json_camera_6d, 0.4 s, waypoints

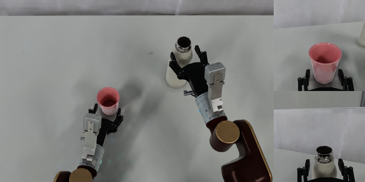R 135 -102 982, -32 -86 41, 95 -28 14, 66. L -91 61 1089, 21 -73 65, 98 20 -9, 66. Camera 1043, 0 -42 -91
{"right": {"position": [0.135, -0.102, 0.982], "rotation": [0.004, -0.431, -0.902, 0.948, -0.284, 0.140], "gripper": 0.066}, "left": {"position": [-0.091, 0.061, 1.089], "rotation": [0.061, -0.652, -0.756, 0.976, 0.197, -0.091], "gripper": 0.066}}

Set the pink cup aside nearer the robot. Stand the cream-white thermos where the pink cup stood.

{"right": {"position": [0.129, -0.119, 0.990], "rotation": [-0.012, -0.424, -0.905, 0.950, -0.289, 0.122], "gripper": 0.033}, "left": {"position": [-0.086, 0.044, 1.098], "rotation": [0.053, -0.646, -0.762, 0.976, 0.196, -0.098], "gripper": 0.044}}
